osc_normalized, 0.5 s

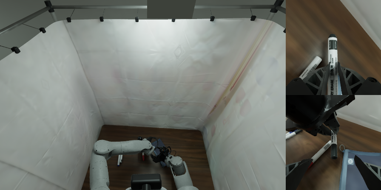R 396 -77 93, 62 58 -53, 63 -77 -9, 82. L 483 -1 67, 52 3 -85, 61 -72 35, 16. Camera -64 -1 1250, 69 1 -72, -1 -100 -2

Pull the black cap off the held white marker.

[0.028, 0.008, -0.018, 0.005, -0.003, 0.002, -0.01, 0.000, 0.000, 0.000, 0.000, 0.000, 0.000, 1.00]
